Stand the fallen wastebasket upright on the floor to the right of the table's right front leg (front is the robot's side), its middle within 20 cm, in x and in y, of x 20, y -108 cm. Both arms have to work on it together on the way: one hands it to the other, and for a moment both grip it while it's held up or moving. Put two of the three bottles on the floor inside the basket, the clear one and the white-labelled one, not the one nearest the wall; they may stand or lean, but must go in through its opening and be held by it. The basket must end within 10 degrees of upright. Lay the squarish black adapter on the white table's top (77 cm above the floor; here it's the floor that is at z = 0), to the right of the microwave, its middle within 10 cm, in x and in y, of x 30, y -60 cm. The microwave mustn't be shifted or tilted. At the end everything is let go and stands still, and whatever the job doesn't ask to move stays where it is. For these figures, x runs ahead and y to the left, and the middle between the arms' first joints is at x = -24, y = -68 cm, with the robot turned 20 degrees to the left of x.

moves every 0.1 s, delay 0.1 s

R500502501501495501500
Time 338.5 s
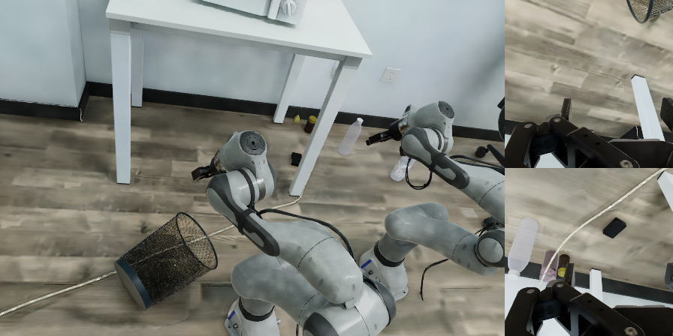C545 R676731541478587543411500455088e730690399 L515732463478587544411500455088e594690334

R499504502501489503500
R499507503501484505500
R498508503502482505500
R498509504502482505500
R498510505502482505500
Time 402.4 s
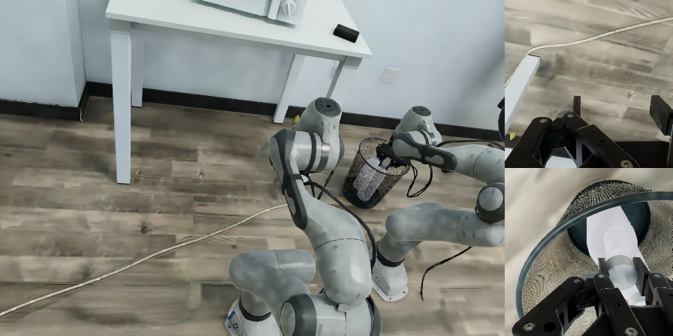C545 R705766544508599514417499556029e727672422 L573712467498594533404508472070e582688332

R502513502
R502510502
R503506502
R503506501
R502507502
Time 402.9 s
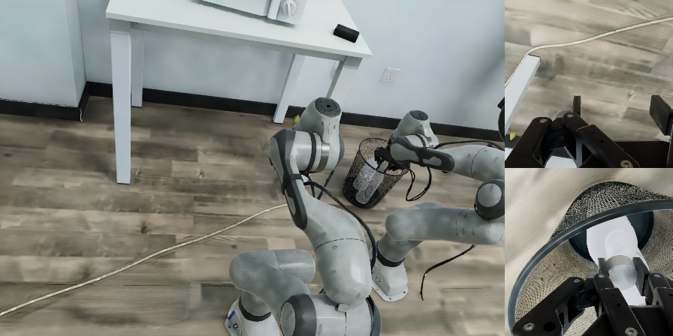C545 R705771544508599514417499556029e727671424 L573712467498594533404508472070e582688332

R502507502
R502505502
R503502501
R502500501
R502500501
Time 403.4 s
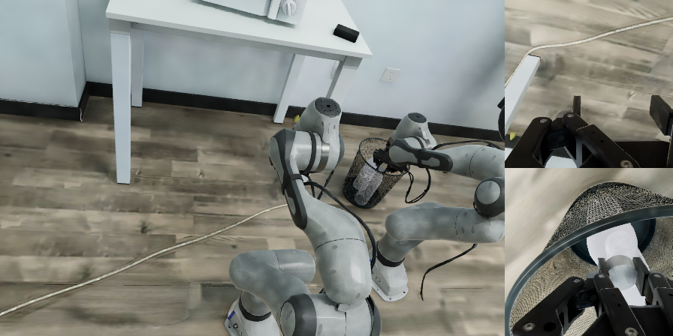C545 R705774545508599514417499556029e726671425 L573712467498594533404508472070e582688332

R502500501
R502500501
R502500501
R502500501
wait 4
R500499500500500499537
R500499500500500499537
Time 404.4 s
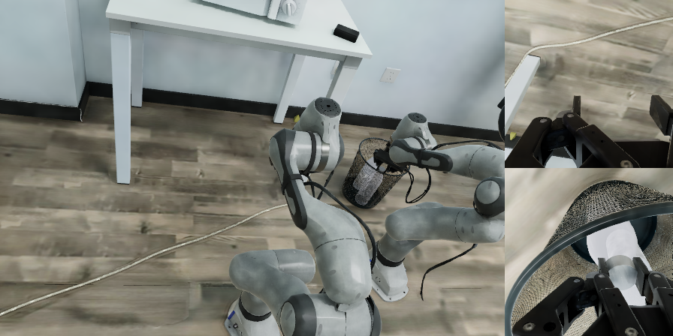C545 R706774545509599514417499556029e726670425 L573712467498594533404508472070e582688332

R500499500500500500537
R500499500500500500528
R500487500500500500519
R499476500500500500510
R499461498
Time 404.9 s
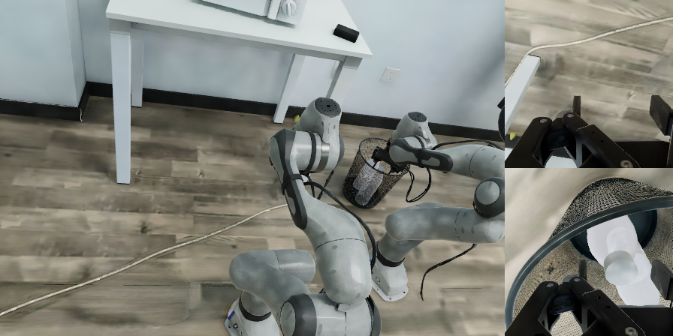C545 R706771545510598515417500556066e726671424 L573712467498594533404508472070e582688332

R498457498
R499454498
R499455498
R499462498
R498468499
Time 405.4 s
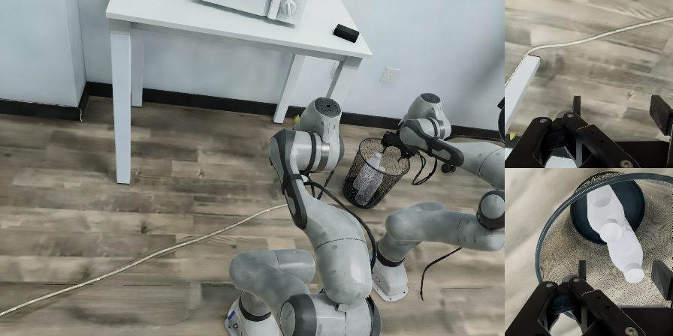C545 R706748545510598515417500556066e728674419 L573712467498594533404508472070e582688332

R498485500
R498496499
R499503499
hold
hold
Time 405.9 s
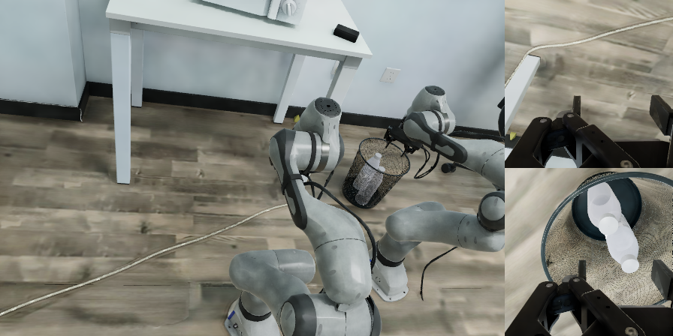C545 R706743545510598514417500556066e729675418 L573712467498594533404508472070e582688332

hold
hold
hold
hold
hold
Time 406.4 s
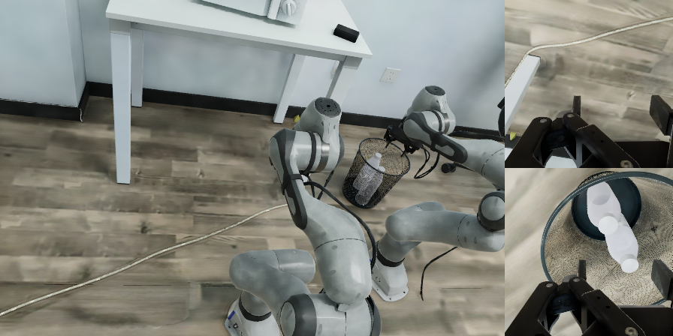C545 R706743545510598514417500556066e729675418 L573712467498594533404508472070e582688332

hold
hold
hold
hold
hold
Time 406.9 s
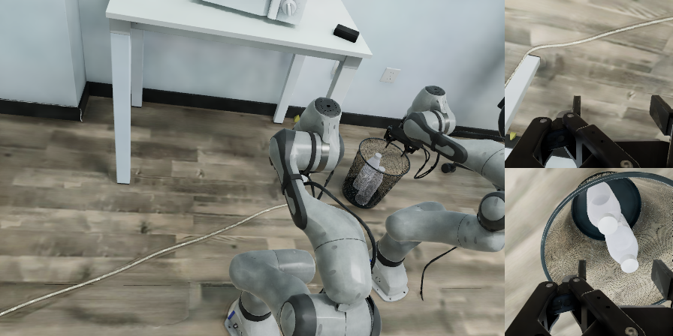C545 R706743545510598515417500556066e729675418 L573712467498594533404508472070e582688332

hold
hold
hold
hold
hold
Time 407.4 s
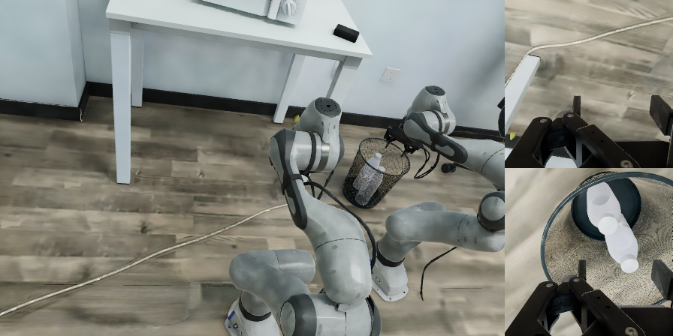C545 R706743545510598515417500556066e729675418 L573712467498594533404508472070e582688332

done
